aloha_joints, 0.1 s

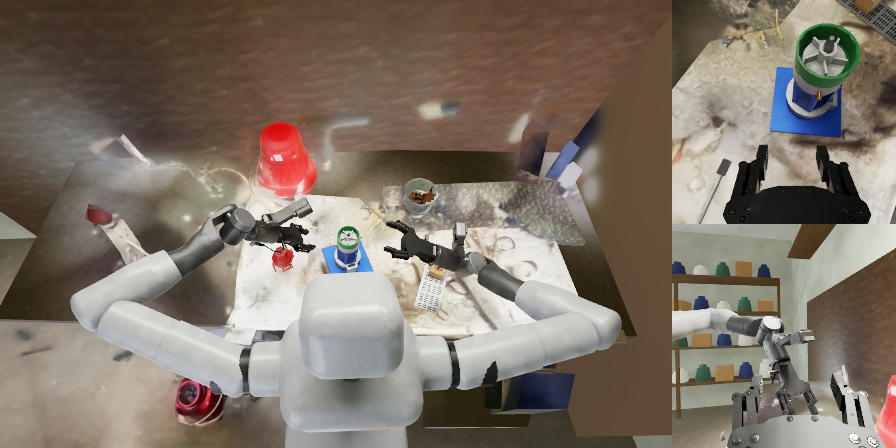R joints 84 77 -118 -111 99 -48 57, 329 -121 318, 17 89 42, 98 -18 0, 68. L joints -119 65 123 -117 -80 33 -24, 399 102 186, 25 -62 -74, -93 -37 -1, 49. Camera -124 25 1135, 52 -1 -86, -3 -100 -1
[-2.072, 1.133, 2.139, -2.049, -1.393, 0.584, -0.424, 0.68, 1.464, 1.347, -2.067, -1.934, 1.724, -0.832, 0.991, 0.94]

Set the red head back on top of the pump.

[-2.055, 1.253, 2.187, -2.052, -1.289, 0.505, -0.493, 0.69, 1.464, 1.347, -2.067, -1.934, 1.724, -0.832, 0.991, 0.94]
